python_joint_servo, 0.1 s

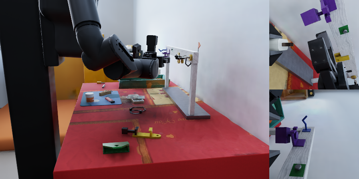R joints -16 -31 58 -102 -26 -9 -1, 398 89 203, 57 82 1, 82 -57 1, 56. L joints 11 48 -27 -101 15 -19 -15, 380 135 126, 63 -75 -20, -77 -58 -26, 21. Camera 73 -1070 334, 15 96 -24, 99 -15 0
right.servo_j([-0.283, -0.533, 1.016, -1.772, -0.459, -0.157, -0.010])
right.gripper.move(0.056)
left.servo_j([0.189, 0.836, -0.468, -1.758, 0.256, -0.334, -0.268])
left.gripper.move(0.021)

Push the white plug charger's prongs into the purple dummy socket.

right.servo_j([-0.283, -0.533, 1.016, -1.772, -0.459, -0.157, -0.011])
left.servo_j([0.193, 0.747, -0.459, -1.712, 0.308, -0.368, -0.218])
left.gripper.move(0.000)
